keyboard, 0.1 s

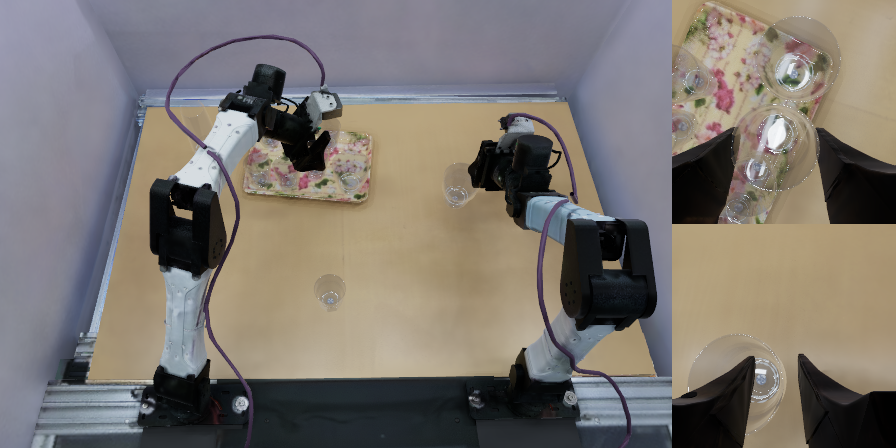R 307 869 634, -19 46 87, 98 15 13, 35. L -46 833 648, 71 66 24, 32 -1 -95, 62. Camera 972, -1 87 49, 100 1 0

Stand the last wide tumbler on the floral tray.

R> f3 x1 L> f15 s1 k1 x7
